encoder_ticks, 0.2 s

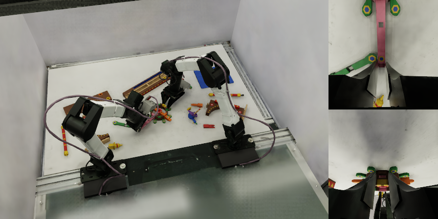R joints 29 124 88 -55 -12 84, 311 -57 22, -12 17 -98, -82 -57 0, 25. L joints -44 80 35 -18 4 11, 190 116 26, 28 -36 -89, -82 -57 -2, 14. Camera -595 162 1148, 61 -14 -78, -22 -98 0
2377,3457,3044,1423,1908,3003,25,1548,2959,2443,1847,2097,2177,14

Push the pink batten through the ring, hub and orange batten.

2377,3457,3044,1423,1909,3003,25,1541,2986,2465,1855,2095,2172,11
